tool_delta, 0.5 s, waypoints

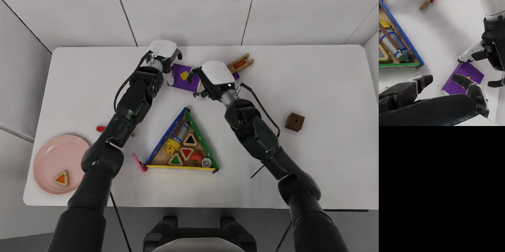R -13 748 375, -57 82 3, -34 -26 90, 33, tips -12 125 171, -9 181 168, -14 119 104, -35 126 109, -55 129 107. L -72 794 468, 16 99 -4, 27 -1 96, 89, tips 4 95 177, 3 207 170, 10 120 106, 31 124 110, 49 127 105. Camera 849, -3 95 32, 100 3 0

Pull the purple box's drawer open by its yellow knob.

R441526508493515546507t500501500i500499500 L497499502501499500507t500500500i500500500
